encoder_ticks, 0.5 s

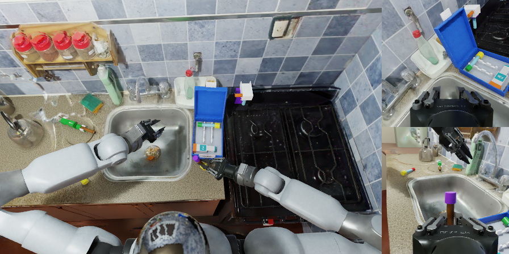R joints -10 4 -56 134 57 -5 -11, 348 -68 120, 43 80 -42, 90 -44 7, 16. L joints 110 33 -68 -127 -96 25 -14, 497 87 190, 62 -45 -65, -74 -60 -30, 34. Camera 21 -42 1143, 43 1 -90, -3 -100 -2
1934,2098,1409,3576,2692,1989,1923,16,3304,2423,1274,602,954,2329,1887,34

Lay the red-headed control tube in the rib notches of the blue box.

2027,2140,1481,3534,2727,1796,1827,0,3210,2321,1375,525,853,2368,1770,34
